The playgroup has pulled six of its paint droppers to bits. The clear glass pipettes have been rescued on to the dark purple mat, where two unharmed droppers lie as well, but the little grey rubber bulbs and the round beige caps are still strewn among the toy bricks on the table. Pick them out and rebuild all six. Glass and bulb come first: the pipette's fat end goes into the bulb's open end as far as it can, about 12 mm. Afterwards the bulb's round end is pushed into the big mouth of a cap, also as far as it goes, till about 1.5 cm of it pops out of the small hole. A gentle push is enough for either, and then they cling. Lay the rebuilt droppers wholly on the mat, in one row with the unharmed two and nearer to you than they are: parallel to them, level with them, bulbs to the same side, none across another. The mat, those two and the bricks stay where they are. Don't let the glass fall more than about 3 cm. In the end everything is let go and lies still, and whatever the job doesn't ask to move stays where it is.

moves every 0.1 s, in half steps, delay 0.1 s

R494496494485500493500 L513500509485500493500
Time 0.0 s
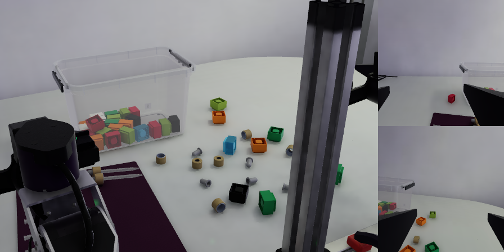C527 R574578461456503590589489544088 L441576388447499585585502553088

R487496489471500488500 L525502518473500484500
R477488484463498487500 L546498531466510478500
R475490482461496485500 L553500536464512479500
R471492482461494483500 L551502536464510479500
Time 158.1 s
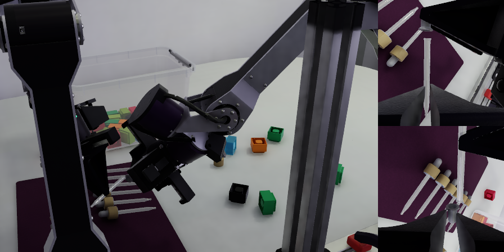C527 R475612419441566547440425529010 L467609401544587479579451463005

R496488496
R493492492
R493494488
R491496487
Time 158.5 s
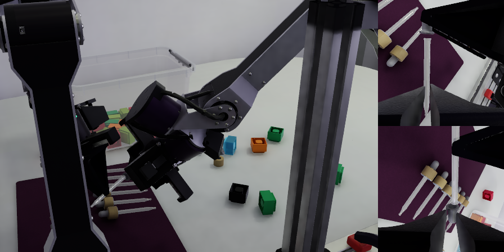C527 R474610418441566547440425529010 L467609401544587479579451463005

R493500484
R495502486
R493500486
R493500486
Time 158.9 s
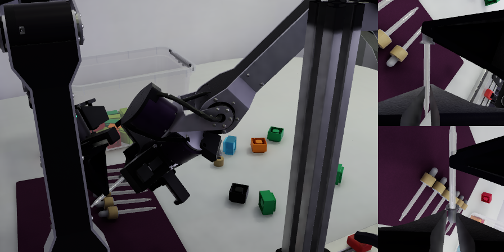C527 R473610416441565547440425529010 L467609400544587479579451463005

R493500486
R493500488
R495500492
R498500496
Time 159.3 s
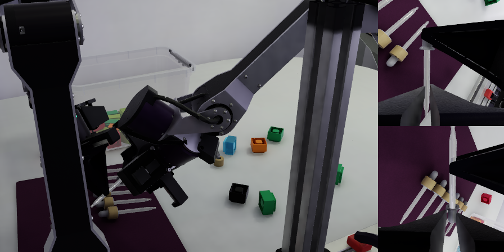C527 R472610414441565548440425529010 L467609400544587479579451463005

R498500496
R498498496
R498498496
R498500496
R498500496
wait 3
R500500498500498500516
R500500498500500500516
R500498500500500502512
R500498506
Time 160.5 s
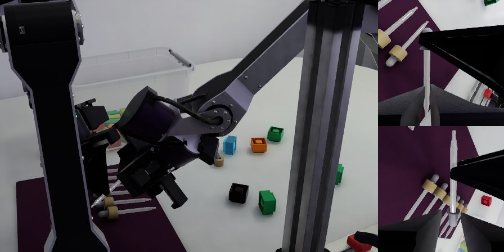C527 R472610413440565546440425529024 L467609400545587479579451463005

R503500508
R505502508
R502502504
R517488509500500500511
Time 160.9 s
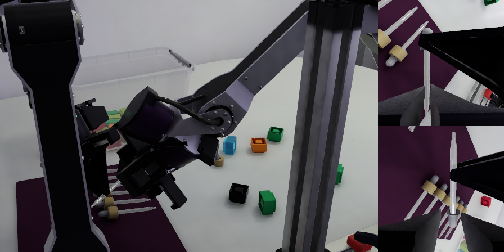C527 R472610413440565546440425529024 L467609400545587479579451463005

R533474516500500500511
R548466529490506499506
R555464534482512495500
R560470548473520494500 L494502500510504497496
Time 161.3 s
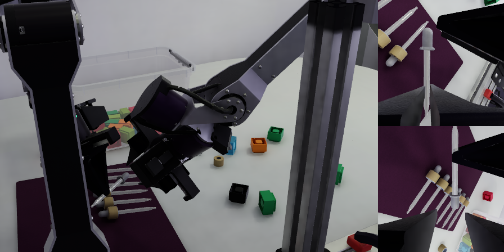C527 R478607415442568545440427533034 L467609400545587479579451463005

R558478554469522492500 L486506501518510495496
R557488562469524490500 L482508499522512494496
R555494564469526490500 L480508497522510494496
R553502566471528488500 L482508497522508494496
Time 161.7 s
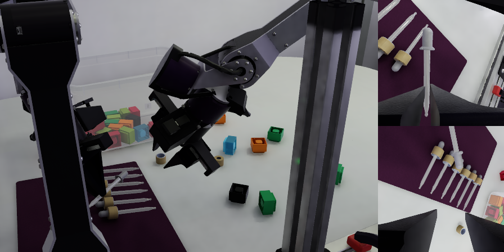C527 R489605424453580536441441555034 L465610401546588485574454451005

R551504566473530488500 L482508499522508494496
R549506567473530488500 L480508499522510494496
R547506567473530488500 L480508497522510494496
R549508569475530486500 L480508497522510494496
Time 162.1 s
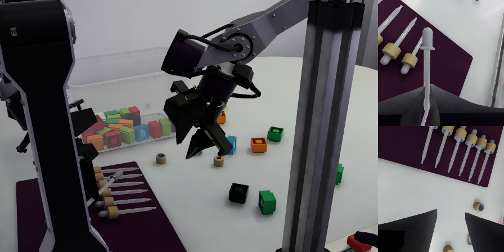C527 R499607435466590526448459575034 L462612402548588495567460437005

R547512569475532484500 L480508497522510496496
R549518567475532482500 L480508497522508498496
R547522567477532482500 L482508497522508496496
R547528563478532480500 L482508497522510496496
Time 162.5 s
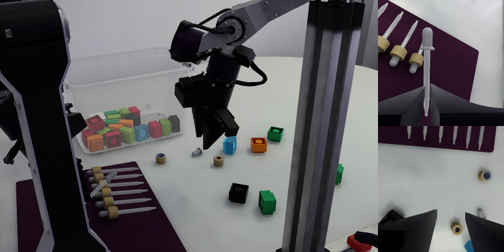C527 R508609446480597515461478590034 L458613402550586504559469426005

R542530557481530481500 L482508497520508499496
R529524540487520487500 L486506497512504499496
R518530525489518489500 L490504497510502499496
R511534513489518489500 L490504499512504499496
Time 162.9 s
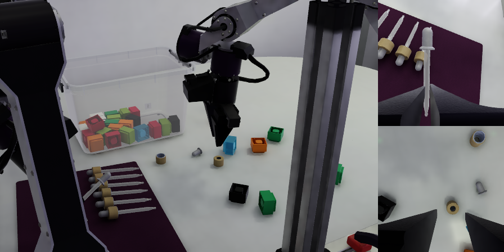C527 R515614455492599507476492597034 L456615402551585511554478419005

R509534507489514487500 L490504497512504499496
R508530505491510489500 L492504499508502499496
R505524508493508492500 L494504498506502500496
R502514504496544496500 L492504499512504499496
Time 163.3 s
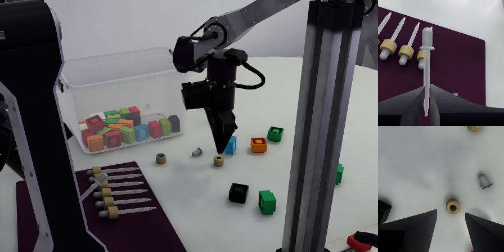C527 R516619456499600501483499599034 L454615402552584515551484416005

R502504502498580498500 L488506499516506501496
R502500500500568500500 L488506497514504501496
R500498502500568500500 L486506497514506501496
R500498502500582500500 L486506497518508501496
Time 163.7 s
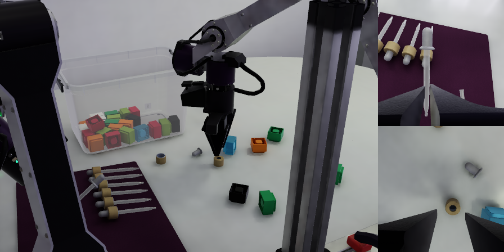C527 R516621456500600500531500595034 L452616402552583520546493412005

R500500502500566500500 L488506499514504499496
R500500500500576500500 L492506497
R500500500500600500500 L496504496
R500500500500560500500
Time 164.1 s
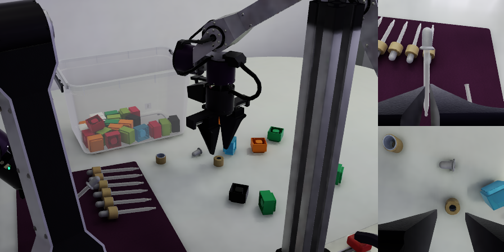C527 R516621456500600500580500560034 L450616402553581525543499410005

R502498502500514500500
hold
hold
hold
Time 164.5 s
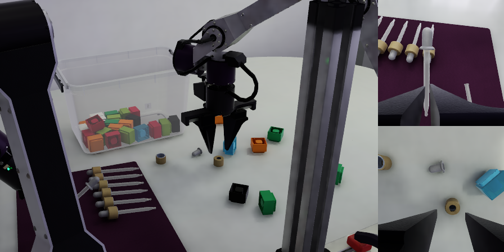C527 R516621457500600500588500547034 L450617402553581525544499410005

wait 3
R502516500
R502532498
R504542498
R504542498
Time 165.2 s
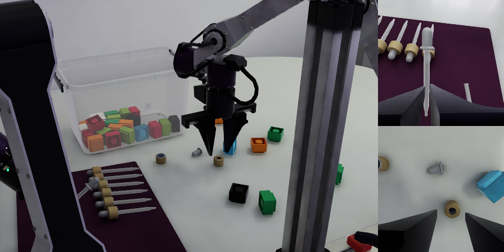C527 R516623457499600501588500547034 L450617402553581525544499410005

R504530498
R502518498
R502510498
R500506500500500500466
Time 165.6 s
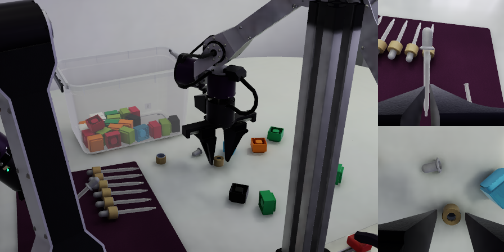C527 R517628457500600500588500547034 L450617402553581525544499410005

R500506500500500500466
R500504500500500500480
R500504500500500500481
R500504500500500500481
R500484500
R500464500
R500468500
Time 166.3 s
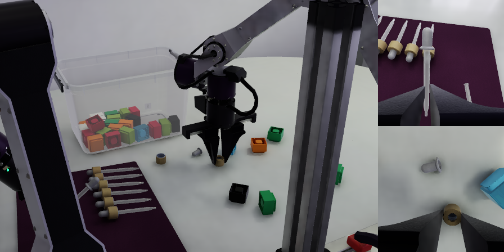C527 R517627456501600500588499547020 L450617402553581525544499410005

R494476502
R498488502
R500494500
R500494500
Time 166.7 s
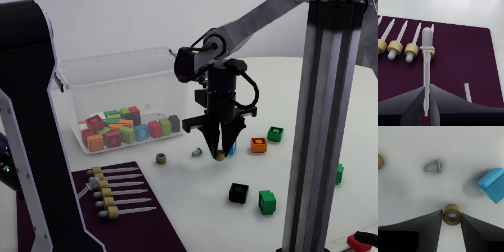C527 R517624457500600500589500547020 L450617402553581525544499410005

R500494500
R498496500
R498496500
hold
